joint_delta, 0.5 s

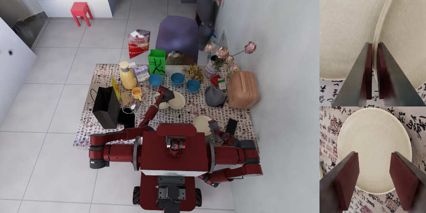R joints 87 -109 -63 -139 2 103 37, 291 -334 103, 50 4 -86, -80 -36 -48, 33. L joints -118 -127 113 -68 16 95 -51, 555 23 67, 18 -18 -97, 27 -93 23, 4. Camera -169 49 1375, 46 3 -89, 3 -100 -2

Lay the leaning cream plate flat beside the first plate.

R495502501500504497499501 L496488487426483562517496
